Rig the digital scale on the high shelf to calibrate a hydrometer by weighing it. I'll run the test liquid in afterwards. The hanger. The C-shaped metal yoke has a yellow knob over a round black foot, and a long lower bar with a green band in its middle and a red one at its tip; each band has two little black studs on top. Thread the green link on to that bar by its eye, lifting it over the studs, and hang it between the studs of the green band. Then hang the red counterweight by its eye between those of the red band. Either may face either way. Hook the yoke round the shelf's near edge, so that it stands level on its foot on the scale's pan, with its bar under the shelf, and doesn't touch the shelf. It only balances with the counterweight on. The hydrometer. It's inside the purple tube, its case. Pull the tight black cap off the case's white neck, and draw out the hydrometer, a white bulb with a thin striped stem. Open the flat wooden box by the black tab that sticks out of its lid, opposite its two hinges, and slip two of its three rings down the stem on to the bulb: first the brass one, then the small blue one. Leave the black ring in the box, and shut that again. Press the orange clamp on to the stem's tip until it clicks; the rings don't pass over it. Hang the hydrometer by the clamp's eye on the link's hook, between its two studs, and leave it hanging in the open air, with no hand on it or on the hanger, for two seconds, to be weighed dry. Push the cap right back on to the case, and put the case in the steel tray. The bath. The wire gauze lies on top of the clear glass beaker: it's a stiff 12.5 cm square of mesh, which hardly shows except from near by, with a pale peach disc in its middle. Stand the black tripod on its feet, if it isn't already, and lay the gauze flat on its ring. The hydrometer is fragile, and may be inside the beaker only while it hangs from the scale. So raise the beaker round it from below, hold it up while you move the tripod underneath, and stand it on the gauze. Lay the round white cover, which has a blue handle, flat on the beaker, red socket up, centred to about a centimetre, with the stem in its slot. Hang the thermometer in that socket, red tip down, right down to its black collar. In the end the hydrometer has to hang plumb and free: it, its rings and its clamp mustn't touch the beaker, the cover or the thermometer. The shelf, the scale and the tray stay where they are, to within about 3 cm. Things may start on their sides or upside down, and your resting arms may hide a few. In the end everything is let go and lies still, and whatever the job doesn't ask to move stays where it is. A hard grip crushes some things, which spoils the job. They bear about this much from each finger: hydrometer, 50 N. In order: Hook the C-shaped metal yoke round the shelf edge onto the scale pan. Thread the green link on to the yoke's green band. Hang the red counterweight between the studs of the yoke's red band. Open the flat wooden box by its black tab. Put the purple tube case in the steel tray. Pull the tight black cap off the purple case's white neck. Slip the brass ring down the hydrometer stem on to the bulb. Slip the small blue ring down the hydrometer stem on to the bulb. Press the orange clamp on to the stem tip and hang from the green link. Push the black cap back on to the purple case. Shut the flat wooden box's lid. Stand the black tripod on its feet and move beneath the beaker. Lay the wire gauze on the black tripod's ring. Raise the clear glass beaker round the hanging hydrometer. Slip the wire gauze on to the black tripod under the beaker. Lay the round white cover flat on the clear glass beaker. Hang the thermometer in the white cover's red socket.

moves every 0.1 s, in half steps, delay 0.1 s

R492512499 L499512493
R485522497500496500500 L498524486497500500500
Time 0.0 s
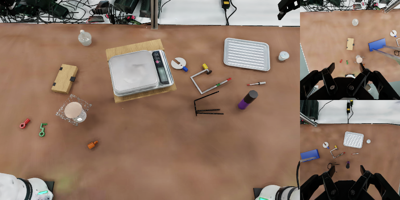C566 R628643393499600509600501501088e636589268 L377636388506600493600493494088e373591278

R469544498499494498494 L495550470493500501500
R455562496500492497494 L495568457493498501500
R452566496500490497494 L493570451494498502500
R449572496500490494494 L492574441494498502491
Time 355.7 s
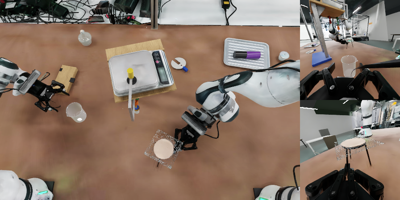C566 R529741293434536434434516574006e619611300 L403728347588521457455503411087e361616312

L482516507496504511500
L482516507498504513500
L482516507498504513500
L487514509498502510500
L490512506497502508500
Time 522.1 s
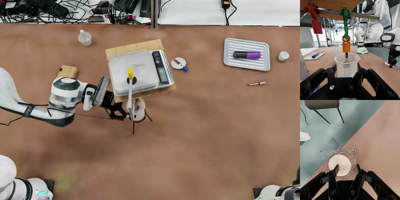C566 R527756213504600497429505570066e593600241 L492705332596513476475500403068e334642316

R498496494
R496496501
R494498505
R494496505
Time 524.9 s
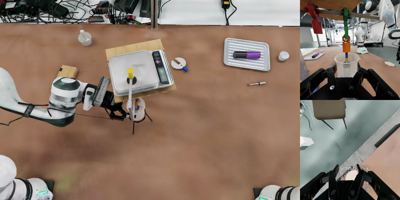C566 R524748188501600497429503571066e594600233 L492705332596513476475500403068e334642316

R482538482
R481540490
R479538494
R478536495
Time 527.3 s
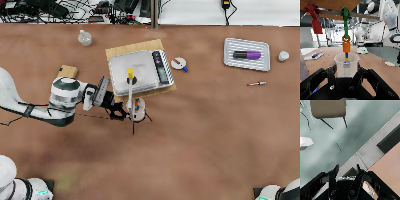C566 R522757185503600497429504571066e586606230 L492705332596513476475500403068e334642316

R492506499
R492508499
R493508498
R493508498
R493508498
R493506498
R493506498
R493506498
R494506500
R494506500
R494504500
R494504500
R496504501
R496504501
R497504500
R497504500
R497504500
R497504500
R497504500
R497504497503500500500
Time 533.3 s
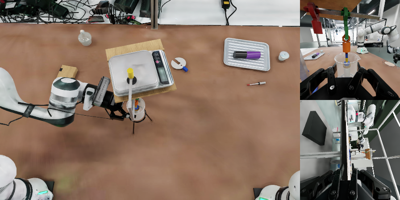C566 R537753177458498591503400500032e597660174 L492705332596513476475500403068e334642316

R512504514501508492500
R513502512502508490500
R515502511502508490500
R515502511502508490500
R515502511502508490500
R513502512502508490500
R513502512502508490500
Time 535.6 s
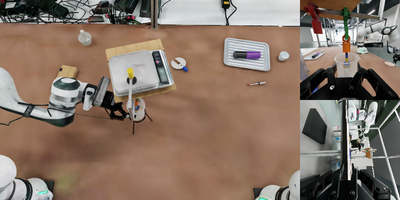C566 R538753178460499592502400500032e595660175 L492705332596513476475500403068e334642316

R504500505500502494500
hold
hold
hold
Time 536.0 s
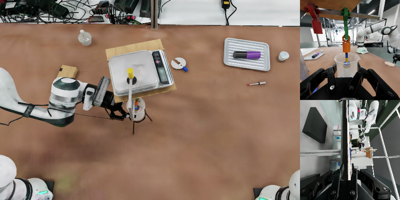C566 R538754178461500592501400500032e594660175 L492705332596513476475500403068e334642316

hold
hold
hold
hold
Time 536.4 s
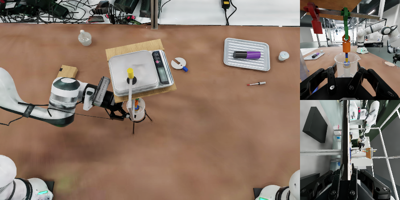C566 R538754178461500592500400500032e594660175 L492705332596513476475500403068e334642316

hold
R501498504
R500498506
R496498514
R494498521
R490498532
R487498537
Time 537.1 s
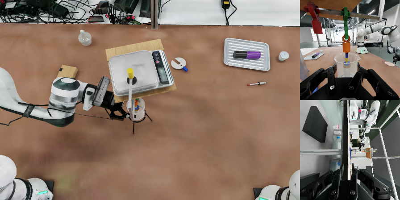C566 R538754179462500592499400499032e594660176 L492705332596513476475500403068e334642316

R484498540
R481496540e479470518
R480494538e482468518
R479492534495496504500
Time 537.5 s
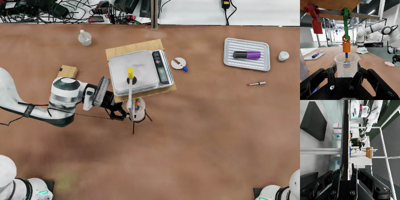C566 R537754184464499593498400498032e592659177 L492705332596513476475500403068e334642316

R484494524495494504500
R487494519497494505500
R487494516497492505500
R487496516495492507500
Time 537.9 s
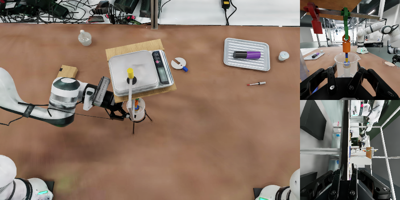C566 R535754188465499594497400498032e590658179 L492705332596513476475500403068e334642316

R486496517495492507500
R486496517495492507500
R486494517495492507500
R486494514494492505500
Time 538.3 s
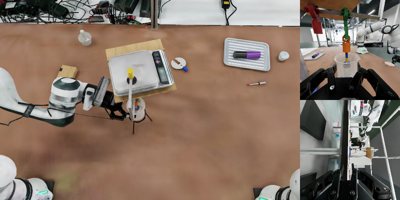C566 R535754189465499594497400498032e589657179 L492705332596513476475500403068e334642316

R488494513494494505500
R488494510497494505500
R488496508497494505500
R490496506497492505500
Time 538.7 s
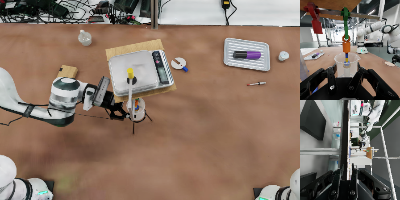C566 R534754191465499594497400498032e589656180 L492705332596513476475500403068e334642316

R491496505497492505500
R491496505497492505500
R490496503495492507500
R490496503495494507500
R490496503495494507500
R490496503495494507500
R490496503495494507500
R490496503495494507500
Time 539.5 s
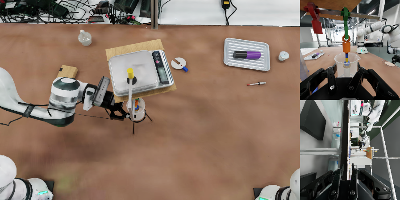C566 R534754191464499593497400498032e589656180 L492705332596513476475500403068e334642316

R491496505497494505500
R494496505
R495496504
R497498503
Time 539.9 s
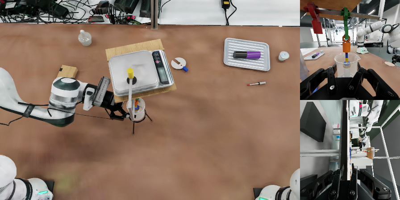C566 R533754191463500593499400500032e589655180 L492705332596513476475500403068e334642316

hold
hold
hold
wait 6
R502500499500500500469
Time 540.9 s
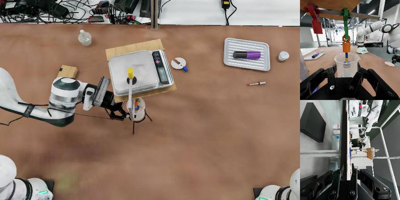C566 R533754191462500592500400500032e589654180 L492705332596513476475500403068e334642316

R502500499500500500469
R502500499500500500471
R502500499500500500488
hold
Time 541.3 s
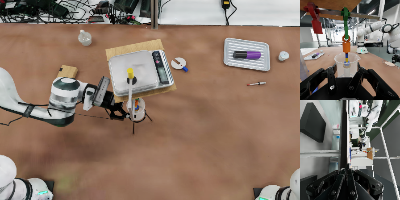C566 R533754191462500592500400500002e589654180 L492705332596513476475500403068e334642316

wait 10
R502496499
R502494499
R500490500
R500484500
R501480502
R501476502
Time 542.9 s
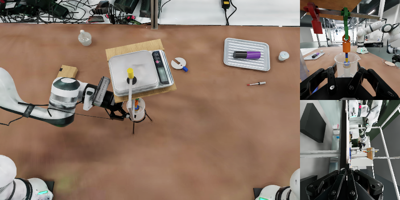C566 R533753191462500592500400500002e589653180 L492705332596513476475500403068e334642316

R501472502
R503472503
R504472502
R504474502
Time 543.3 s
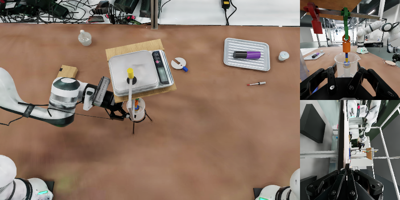C566 R532749191461500592501400501002e589650181 L492705332596513476475500403068e334642316

R505478503
R505484503
R505490503
R505494503
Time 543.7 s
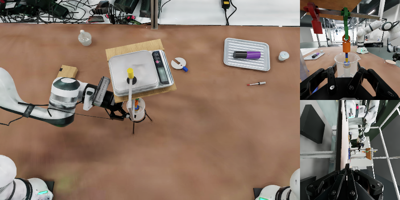C566 R532747191461500592501400501002e589648181 L492705332596513476475500403068e334642316

R504496502
R504496502
R503496500
R503496500
R503496500
R503496500
R503496500
R503496500
R504496502
R503498500
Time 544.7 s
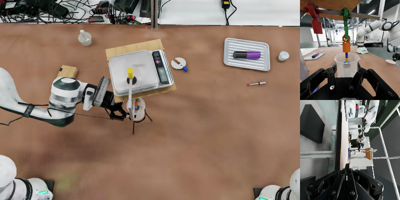C566 R532746191461500592501400500002e590648181 L492705332596513476475500403068e334642316

hold
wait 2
R501494502
R503488503
R501468504
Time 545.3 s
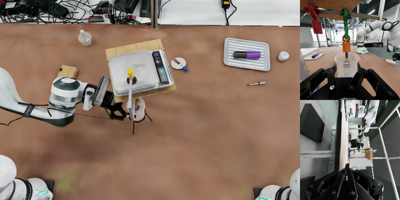C566 R533746191461499592500400499002e590647182 L492705332596513476475500403068e334642316

R501452507
R500434513
R500424516
R499422533
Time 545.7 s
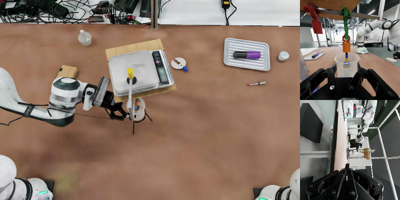C566 R532739191462499592501400499002e590643183 L492705332596513476475500403068e334642316

R499426545
R497432568
R496440582
R493448590
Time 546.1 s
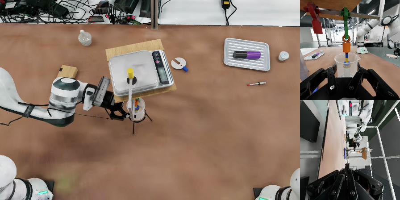C566 R532727197463498593501400498002e591632188 L492705332596513476475500403068e334642316

R490454593495496497498
R487470569496494498498
R482472568497492500498
R479476571496492501498
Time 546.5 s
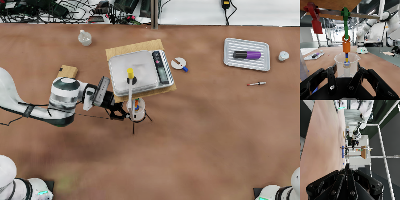C566 R532721208465499594499400498002e591623194 L492705332596513476475500403068e334642316

R480484554496492501498
R478488564496492501498
R477490572497492503498
R473496586495492504498
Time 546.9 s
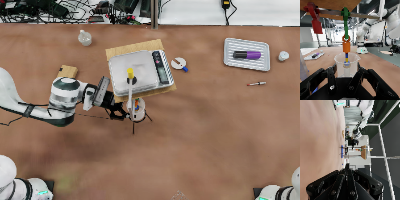C566 R531717217465499594498400498002e592617200 L492705332596513476475500403068e334642316

R473500594495494504498
R476504570494494505498
R476506570494494505498
R476510570494494505498
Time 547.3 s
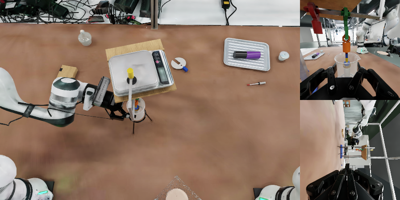C566 R529716231465499594497400498002e591613205 L492705332596513476475500403068e334642316

R477508556494492505498
R475510566494494505498
R473512573495494507498
R474510559495494507498
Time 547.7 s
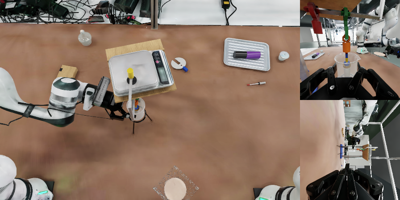C566 R528717241464499593497400498002e591611209 L492705332596513476475500403068e334642316

R473510567494494505498e489490536
R473510573494494505498e488488539
R476508558494494505498
R476508568494494505498
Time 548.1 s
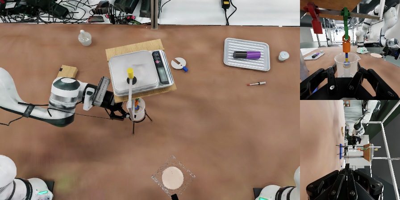C566 R526719252464498593497400497002e589610213 L492705332596513476475500403068e334642316

R474506572494494505498
R476506558494492505498
R475504566494494505498
R473504573494494505498
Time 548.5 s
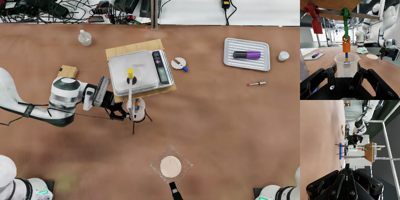C566 R525720261464499593497400497002e587610217 L492705332596513476475500403068e334642316

R474502559495494507498
R475502569495494507498
R473502576495494507498
R474502559494494505498
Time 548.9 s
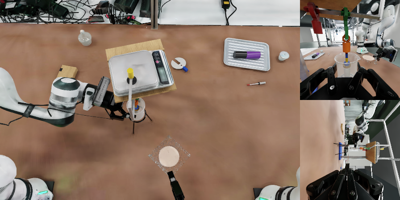C566 R523720272464498593497400497002e586609221 L492705332596513476475500403068e334642316

R475502560494494505498
R474500559494494505498
R472498553494494505498
R472498550494494505498
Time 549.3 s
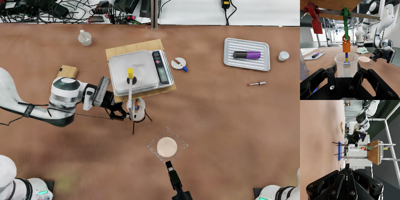C566 R521721282464499593497400498002e585609225 L492705332596513476475500403068e334642316

R472498545495494507498
R473500539495494507498
R475500535495494507498
R473502531495494507498
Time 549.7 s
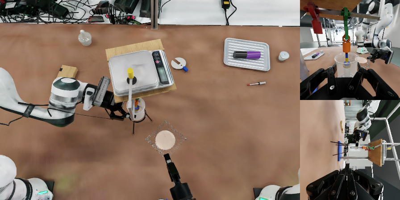C566 R520720288464499593497400498002e584609227 L492705332596513476475500403068e334642316

R475500526495494507498
R475500524497494505498
R476500521497494505498
R474502519497494505498e496500520
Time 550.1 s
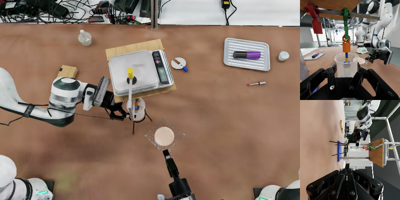C566 R519720293464499593497400498002e584609229 L492705332596513476475500403068e334642316

R475502516497494505498e496500517
R476502515495496507498
R476502512495496507498
R475502505495494507498
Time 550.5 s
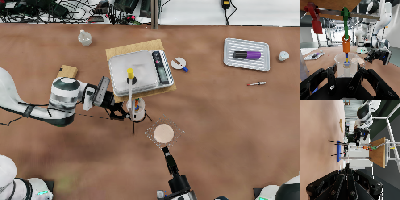C566 R518720295464499593497400498002e583609231 L492705332596513476475500403068e334642316

R474502501497494505498
R475502498497494505498
R475502498497494505498
R475502498497494505498
R475502498497494505498
R475502498497494505498
R475502498497494505498
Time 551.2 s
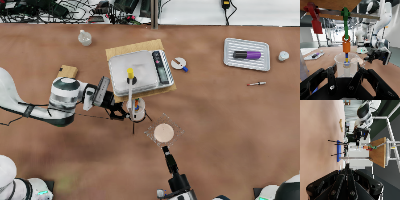C566 R518720296464499593498400498002e583609231 L492705332596513476475500403068e334642316

R479502500495496504498
R484502500
R490502501
R493500501
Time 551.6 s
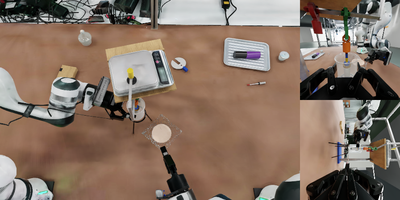C566 R516721296462500592499400499002e583609231 L492705332596513476475500403068e334642316

R494500500
R494500500
R494500500
R494498500
R494498500
R496498501
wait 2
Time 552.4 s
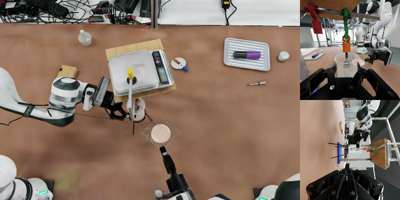C566 R515721296462500592499400500002e583609231 L492705332596513476475500403068e334642316

hold
R498500501
R497500503
R494500505
R492500506
R489500509503500500498
R489502512
R488502513
R488504513
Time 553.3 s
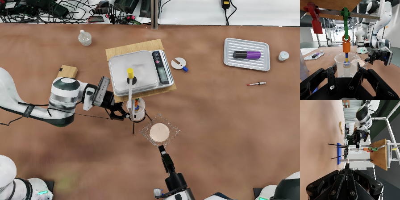C566 R514720296462500592500400500002e583609232 L492705332596513476475500403068e334642316

R486506514
R486508514504500499498
R485510516
R485510516506500498498
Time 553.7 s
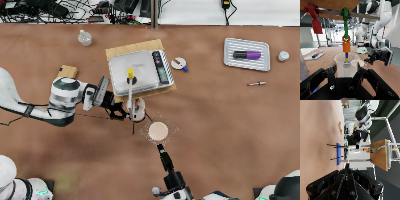C566 R513720298461500592501400500002e583609233 L492705332596513476475500403068e334642316

R483512514506502498498
R483514514505502496498
R482516516505500496498
R482516516505500496498
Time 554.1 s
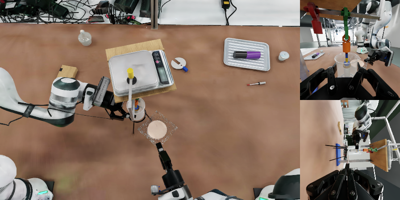C566 R511719299462499592502400500002e582609234 L492705332596513476475500403068e334642316

R482514516505500496498
R482514516505502496498
R482514516506500495498
R482514516506500495498
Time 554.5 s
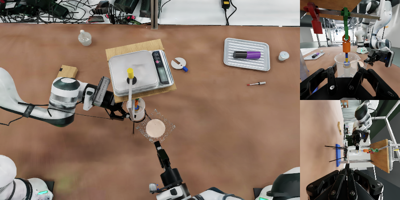C566 R510719301462499592502400500002e581609234 L492705332596513476475500403068e334642316

R482516516505500493498
R482516516505502493498
R480514514505502493498
R480514514506500495498
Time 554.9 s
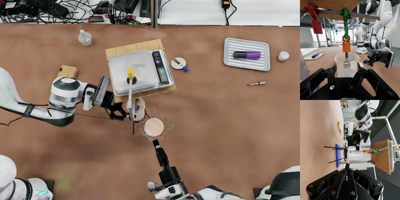C566 R508720302462499592503400500002e581610235 L492706332596513476475500403068e334642316

R482514513506500495498
R482512510506500495498
R482512510505500493498
R484512509505500493498 L499500496
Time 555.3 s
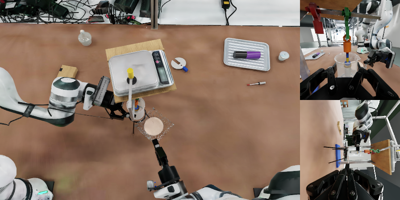C566 R508720303462499593503400500002e580610235 L492706333596513476476500403068e334642316

R484512509505500493498 L499500496
R484512509505500493498 L500500494
R484512509505500493498 L500500494
R484512509505500493498 L500500494
R485510507506500495498 L500498494
R487508506 L501496492
R490506503 L502496490
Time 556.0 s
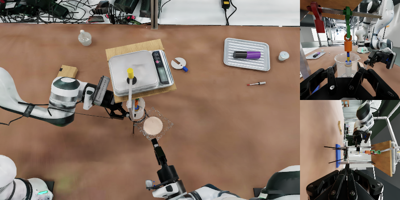C566 R507721304462499593500400499002e579611235 L492706334596514477477500403069e334642316

R493502501 L502496487
L502496487
L502496487
L502496487
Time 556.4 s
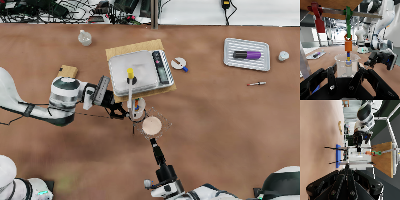C566 R505722304462499593500400498002e578613235 L492706334596514477477500403068e333642316

L502496487
L502496487
L502496487
L502496487
R503496500 L501496489
R503498500 L502498490
R504498502 L502498493
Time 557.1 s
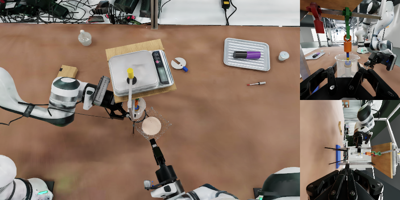C566 R505722304462498592500400498002e578613234 L492706333596513476476500403068e334642316

R505498503 L500500494
R504498505
R505496506
R505496506
R505496506
R504496505
R504498505
R504498505
R505498503
R507496505
R507496505
R508496503
R510496502
R510496502
R511496504
R513496502500502500498
R513496502
R513498502499502498498
R513498502
R513498502497502497498
R513498502
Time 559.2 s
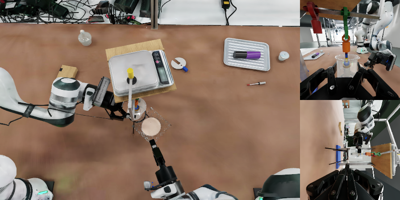C566 R505722303461498592499400498002e578613234 L492706332596513476475500403068e334642316

R513498502495502497498
R513498502495502497498
R513498502495502497498
R513498502493502495498
